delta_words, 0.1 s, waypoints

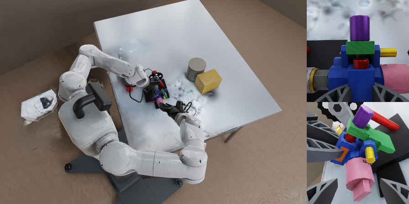R 64 1073 605, -51 40 76, 76 63 17, 50. L 17 1059 681, 44 89 11, 23 1 -97, 25. Camera 1199, 0 86 51, 100 0 0

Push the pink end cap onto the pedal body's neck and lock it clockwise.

R right 2 up 2 near 5 tipaway 0 open 1 L right 0 close 25
